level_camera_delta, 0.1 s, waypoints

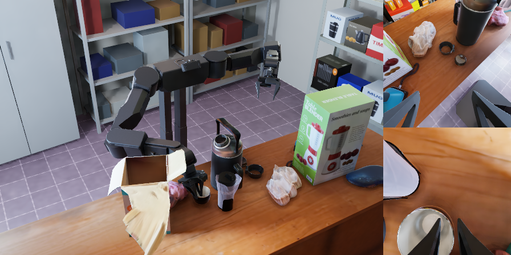R 27 1172 1215, 34 86 -39, -77 1 -64, 22. L 355 960 1660, -19 67 -72, -97 -1 24, 68. Base. Camera 1235, 0 56 83, 100 0 0

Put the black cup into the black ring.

R500502500500500500501 L500500500500501500501 B500500500
